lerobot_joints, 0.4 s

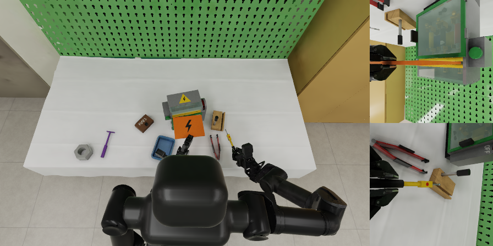R joints 16 -81 36 -123 -66 1 -23, 368 -288 93, 72 26 -64, 34 -94 0, 16. L joints 28 5 -31 -121 79 -5 6, 390 -16 218, 92 -39 0, 0 0 100, 6. Camera -21 12 1269, 43 0 -90, 3 -100 1
{"right_j1.pos": 15.8, "right_j2.pos": -81.3, "right_j3.pos": 36.0, "right_j4.pos": -123.2, "right_j5.pos": -66.1, "right_j6.pos": 0.6, "right_j7.pos": -23.0, "right_grip.pos": 15, "left_j1.pos": 27.7, "left_j2.pos": 5.3, "left_j3.pos": -31.1, "left_j4.pos": -121.4, "left_j5.pos": 79.0, "left_j6.pos": -5.5, "left_j7.pos": 5.5, "left_grip.pos": 6}

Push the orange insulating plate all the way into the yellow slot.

{"right_j1.pos": 15.8, "right_j2.pos": -81.3, "right_j3.pos": 36.0, "right_j4.pos": -123.2, "right_j5.pos": -66.1, "right_j6.pos": 0.6, "right_j7.pos": -23.0, "right_grip.pos": 0, "left_j1.pos": 23.1, "left_j2.pos": 9.0, "left_j3.pos": -34.6, "left_j4.pos": -119.9, "left_j5.pos": 82.0, "left_j6.pos": -10.5, "left_j7.pos": 6.8, "left_grip.pos": 0}
